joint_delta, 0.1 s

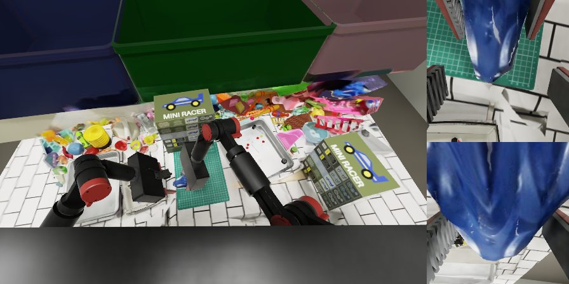R joints 134 -126 -94 -42 -3 89 98, 360 99 117, -11 32 -94, -94 -34 0, 56. L joints -85 -85 138 -131 -10 97 20, 339 151 151, 17 -45 -88, -94 -33 -1, 62. Torso joints 650. Base. Head 0 58. Camera 109 -1 792, 53 -1 -85, -1 -100 0

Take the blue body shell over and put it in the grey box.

R500497499498498502506496 L500500500500500500500499 B500500500 E500499
